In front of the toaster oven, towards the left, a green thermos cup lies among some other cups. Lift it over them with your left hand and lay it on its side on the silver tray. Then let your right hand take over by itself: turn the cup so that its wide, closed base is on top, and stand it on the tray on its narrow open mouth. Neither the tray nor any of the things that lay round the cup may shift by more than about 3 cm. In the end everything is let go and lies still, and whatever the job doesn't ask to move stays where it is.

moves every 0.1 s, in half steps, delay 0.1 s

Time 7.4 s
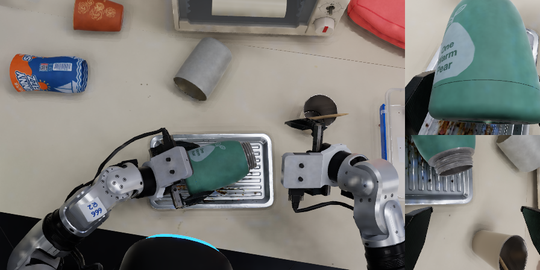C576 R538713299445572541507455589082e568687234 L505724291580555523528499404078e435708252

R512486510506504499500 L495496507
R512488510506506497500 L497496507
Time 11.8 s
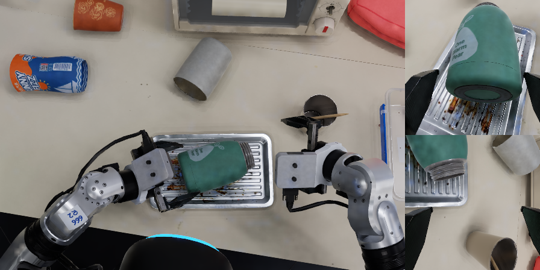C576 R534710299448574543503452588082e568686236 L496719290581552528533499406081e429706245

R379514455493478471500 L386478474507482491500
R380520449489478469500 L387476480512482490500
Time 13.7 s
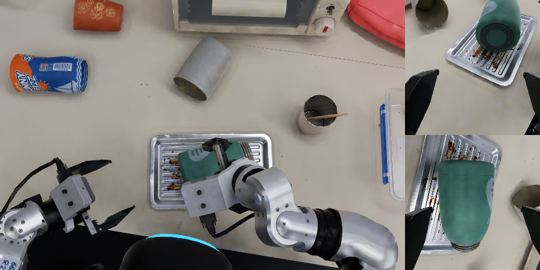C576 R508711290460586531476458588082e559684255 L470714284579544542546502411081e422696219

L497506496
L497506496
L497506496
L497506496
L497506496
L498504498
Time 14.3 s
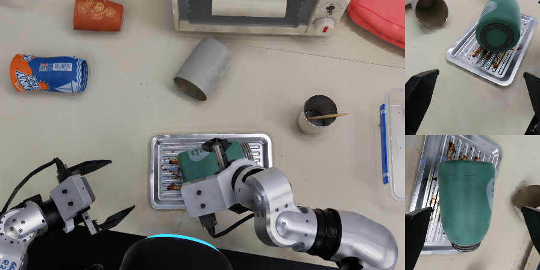C576 R507711290460586531476458588082e559684255 L470714284579544542546502411081e422696219

L498504498
hold
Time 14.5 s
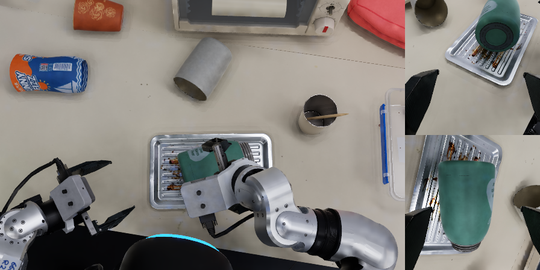C576 R507711290460586531476458588082e559684255 L470714283579544542546501411081e422696219

hold
R500518502500502498500
R501534506501506496500
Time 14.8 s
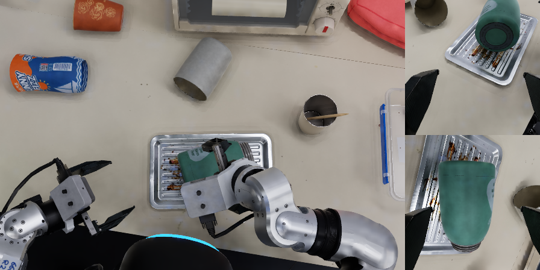C576 R507711290460587531476458588082e559684255 L470714283579544542546501411081e422696219

R500552510503510491500
R498560514504510489500
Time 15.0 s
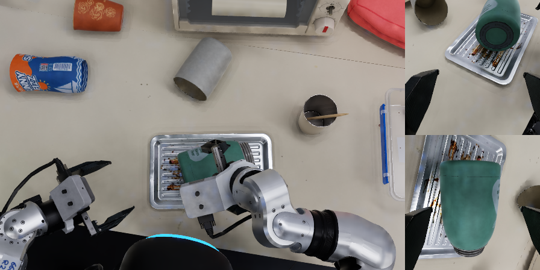C576 R507715290462587532477458588082e558686255 L470714283579545542546501411081e422696219

R495558517502508489500
R493550517503506491500
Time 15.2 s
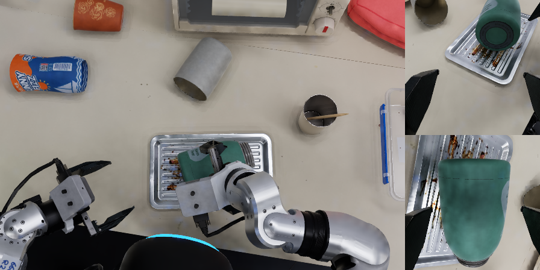C576 R507720291465588533478458588082e557688256 L470714283579545542546501411081e422696219

R493538517501504494500
R496532515501504496500
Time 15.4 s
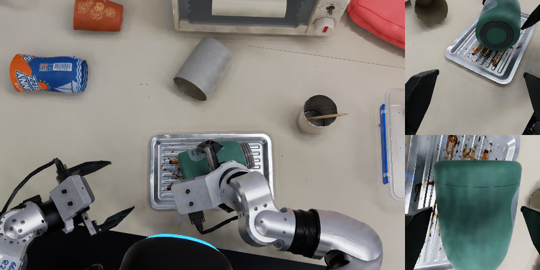C576 R506724293468588534479458588082e555689256 L470714283579545542546501411081e422696219

R496524511
R495518509
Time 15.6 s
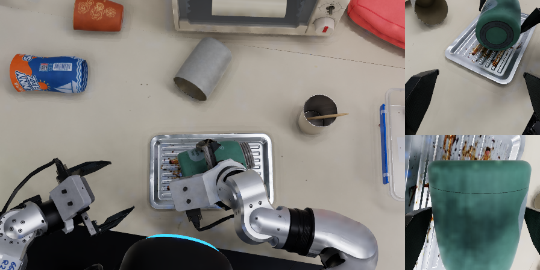C576 R505727294469589535480458589082e553691256 L470714283579545542546501411081e422696219

R497510507
R499508504
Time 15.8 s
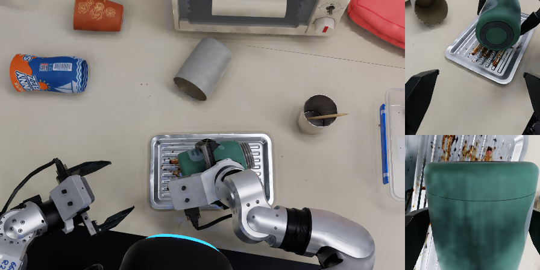C576 R505728295470589535480458589082e553691256 L470714283579545542546501411081e422696219

R498504502502498498460
R498500502502498498460
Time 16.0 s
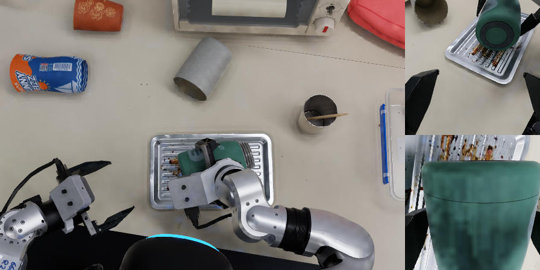C576 R505729295470588535480458588080e553692256 L470714283579545542546501411081e422696219

R500500500500498498460
R500500498498500500460
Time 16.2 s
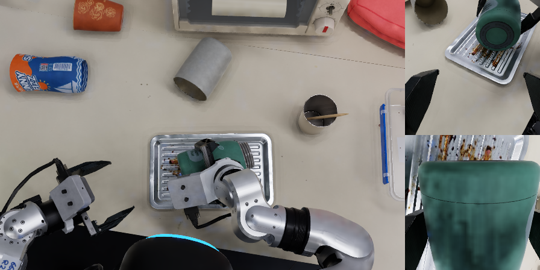C576 R505729295470588536479457588078e553692256 L470714283579545542546501411081e422696219

R500500498498500500460
hold
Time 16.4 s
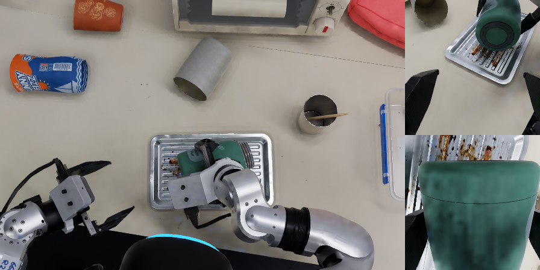C576 R505729295470588536479457588078e553692256 L470714283579545542546501411081e422696219

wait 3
R500486500500502510490
R498472500499506520490
R496452503502510538490
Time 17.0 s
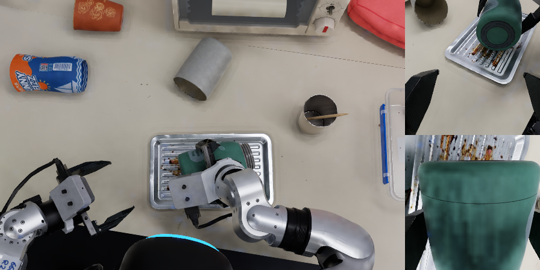C576 R505728294468588534482459589078e553692255 L470714283579545542546501411081e422696219

R493438507507512552490
R496436511508514558490
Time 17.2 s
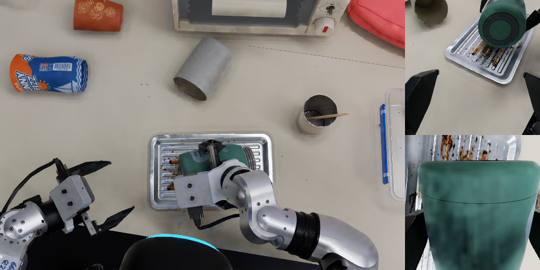C576 R505726294460585534490459591078e555694252 L470714283579545542546501411081e422696219

R494436515510514559490
R496442515510516559490
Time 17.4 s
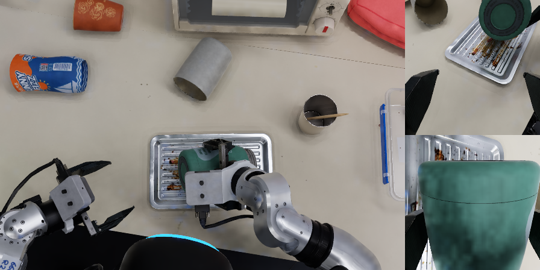C576 R505723294447577536502459591078e557697247 L470714283579545542546501411081e422696219

R498446514510516561490
R500450512510516559490
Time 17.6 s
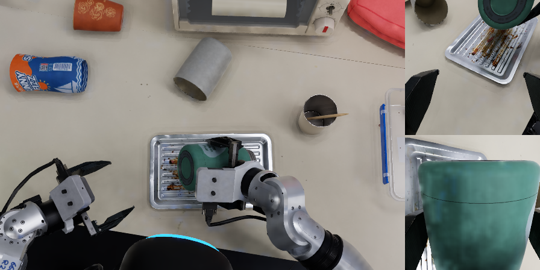C576 R504720294437566540515460590078e557700241 L470714283579545542546501411081e422696219

R502452514510516559490
R502458510510516559490
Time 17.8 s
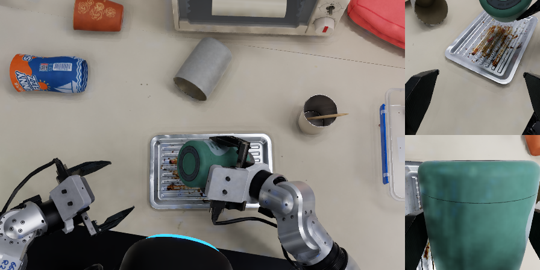C576 R504717295428554544527464589078e556703236 L470714283579545542546501411081e422696219

R501464508510516559490
R501470506510516559490
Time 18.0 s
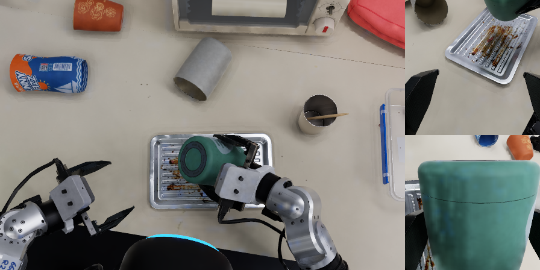C576 R504715295422537550542471586078e553707230 L470714283579545542546501411081e422696219

R499472506510514559490
R501478504508514558490
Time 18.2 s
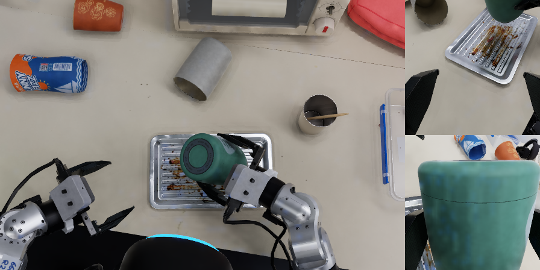C576 R504714296420522555551478583078e549710226 L470714283579545542546501411081e422696219

R500482502508514558490
R500490500506514560490
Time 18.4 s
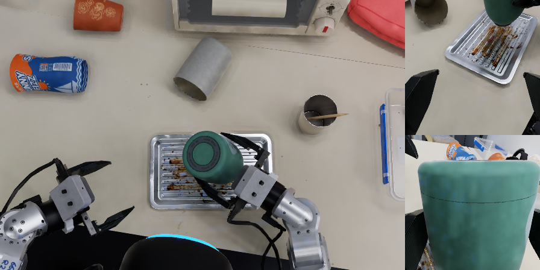C576 R504713297420508559558487580078e545712222 L470714283579545542546501411081e422696219

R498496500508514560490
R498498498506512548490
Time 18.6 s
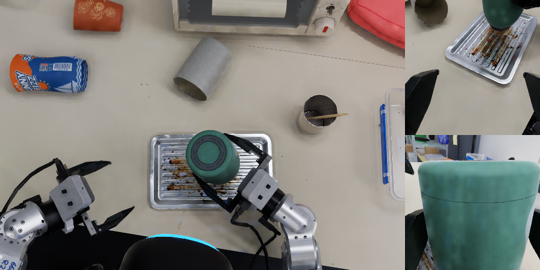C576 R503713297422497563563495578078e541713221 L470714283579545542546501411081e422696219

R497498496506508536490
R497492494505502519490
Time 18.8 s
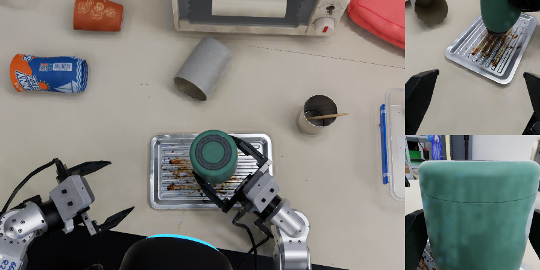C576 R503714297426487566566503575078e537715220 L470714283579545542546501411081e422696219

R495490495506500509490
R495488495505498505490
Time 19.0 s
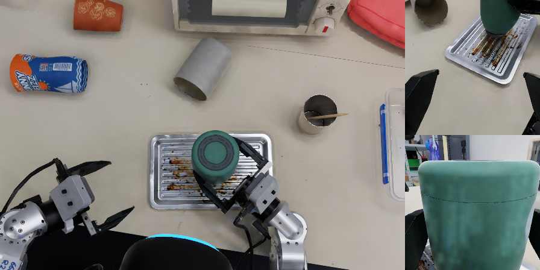C576 R504715297428483567567506574078e536715219 L470714283579545542546501411081e422696219

R493488495505498505490
R493488495505498505490
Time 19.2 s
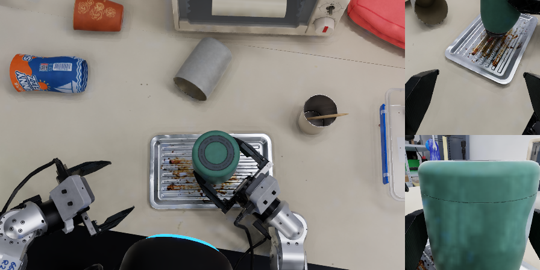C576 R504715297428483567567506574078e536715219 L470714283579545542546501411081e422696219

R493486495505500503490
R493486495
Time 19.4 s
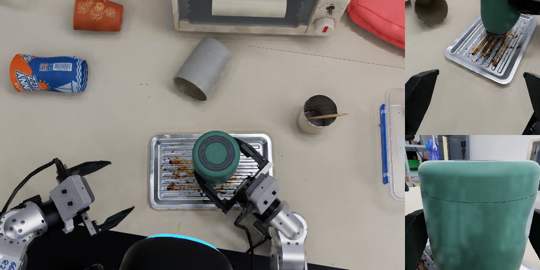C576 R504715297428483567567506574078e536715219 L470714283579545542546501411081e422696219

R491486495505498503490
R491488495505498503490
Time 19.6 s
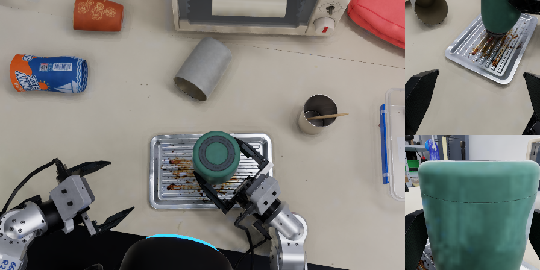C576 R504715297428483567567506574078e536715219 L470714283579545542546501411081e422696219

R491488495
R491488495
R491488495
R491488495
R491488495
R491490495
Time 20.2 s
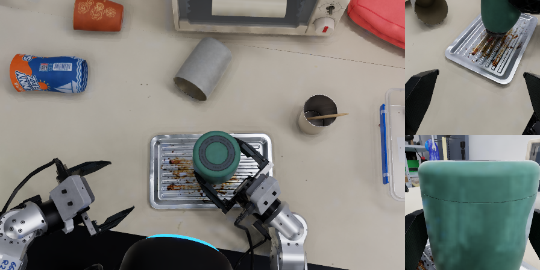C576 R504714297428483567567506574078e536715219 L470714283579545542546501411081e422696219

R493494497
R498496498
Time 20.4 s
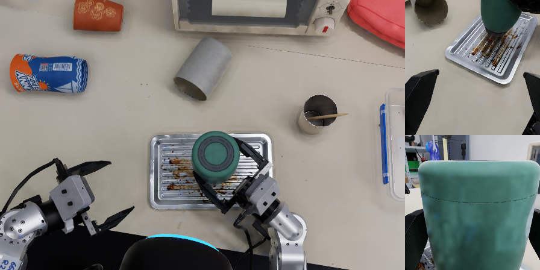C576 R503714297428482567567505574078e536715219 L470714283579545542546501411081e422696219

hold
hold
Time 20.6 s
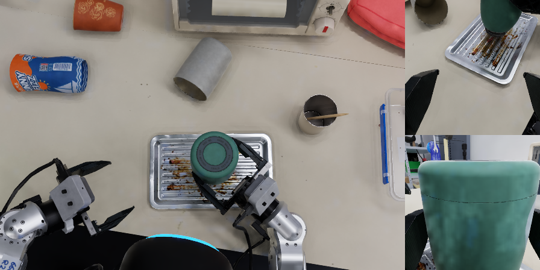C576 R503713297428481566567505574078e536715219 L470714283579545542546501411081e422696219

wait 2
R498502498
R498508498
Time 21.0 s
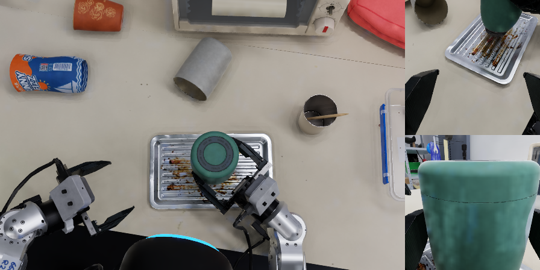C576 R503713297428481566567505574078e536715219 L470714283579545542546501411081e422696219

R500514500
R500518500
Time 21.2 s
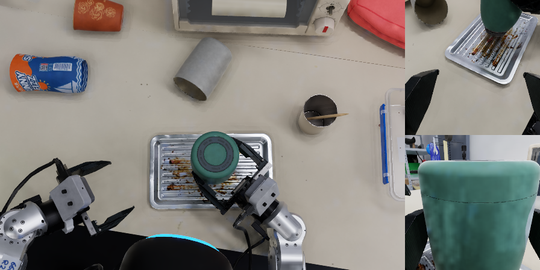C576 R503714297428480567567505574078e536715219 L470714283579545542546501411081e422696219

R498516500
R498512500
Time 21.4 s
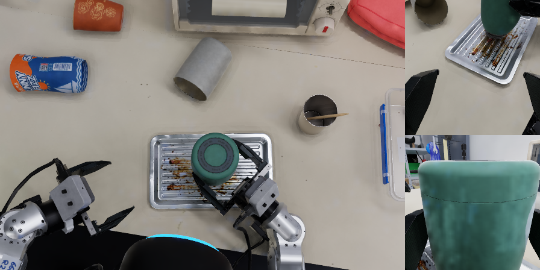C576 R503715297428481567567506574078e535715219 L470714283579545542546501411081e422696219

R498510500
R498508500
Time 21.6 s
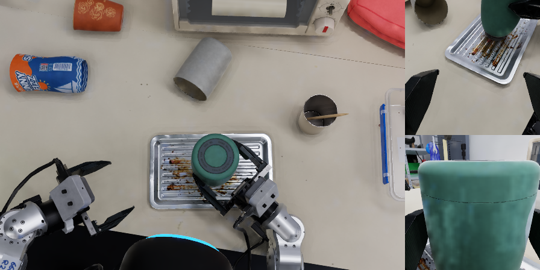C576 R503716297428480567567506574078e535715219 L470714283579545542546501411081e422696219

R496512501
R498514500
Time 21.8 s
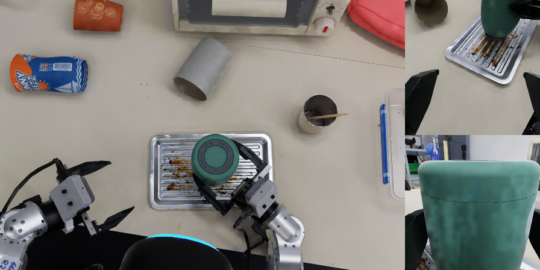C576 R503716297428479566567505574078e535715219 L470714283579545542546501411081e422696219

R498516500
R500500500500500500490
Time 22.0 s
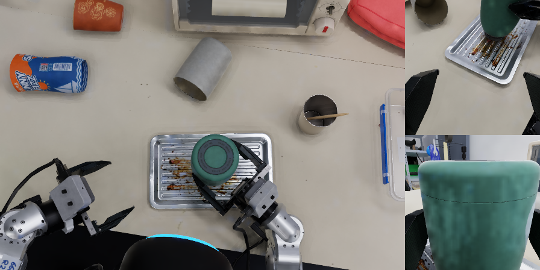C576 R503716297428478566567505574078e535715220 L470714283579545542546501411081e422696219

hold
hold
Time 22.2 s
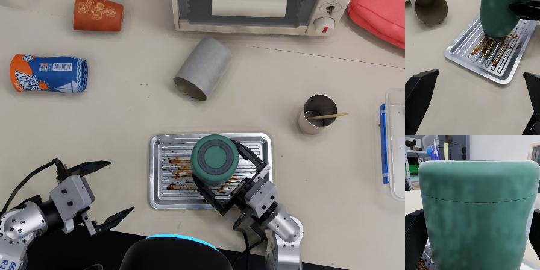C576 R503716297428478566567505574078e535715220 L470714283579545542546501411081e422696219

hold
hold
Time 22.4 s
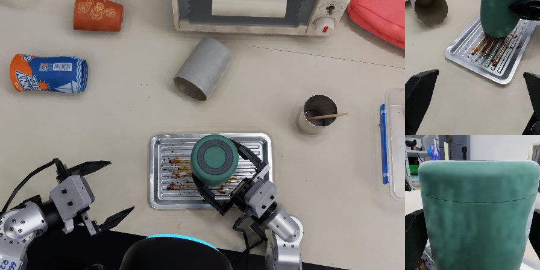C576 R503716297428478566567505574078e534715220 L470714283579545542546501411081e422696219

R500502500500500500514
R500502500500500500505
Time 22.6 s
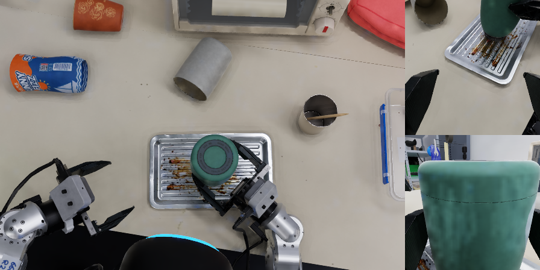C576 R503716297428478566567505574078e534715220 L470714283579545542546501411081e422696219

hold
R500504500
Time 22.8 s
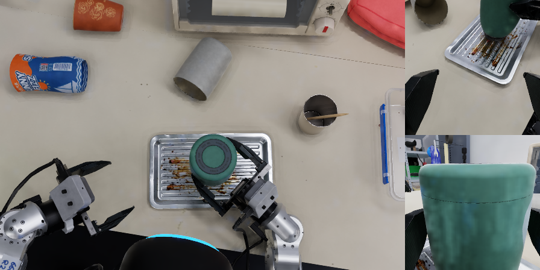C576 R503716297428477566567505574081e534715220 L470714283579545542546501411081e422696219

R500504500
R500504500
R507504495
R514502489
R530498473
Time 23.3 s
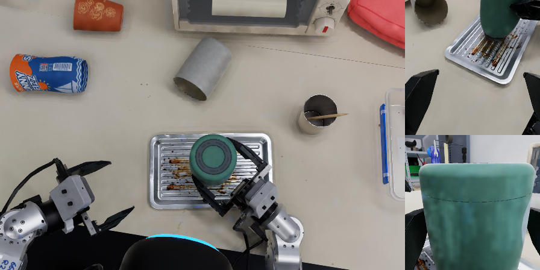C576 R503716296428478566567505574081e535715219 L470714283579545542546501411081e422696219

R542494463
R552492461
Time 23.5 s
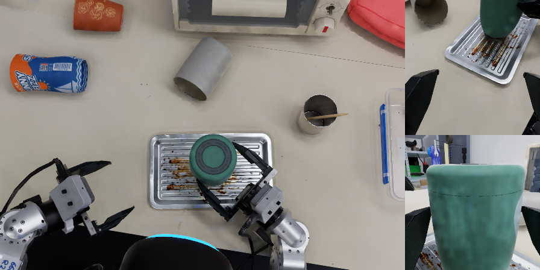C576 R506716293428478566567505574081e536714217 L470714283579545542546501411081e422696219

R555490464
R562492471
